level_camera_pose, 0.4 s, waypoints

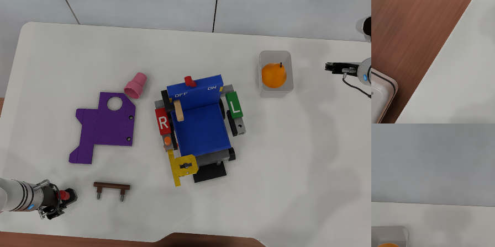R 371 765 379, 0 86 51, 100 0 -1, 48. L -309 878 77, 7 100 4, -46 0 89, 34. Camera 920, 0 95 30, 100 0 0
R593691345500586551600500499048 L423719269507600504454500589034

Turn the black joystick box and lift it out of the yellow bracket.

R593691345500586551600500500049 L423721269508600504454500589000
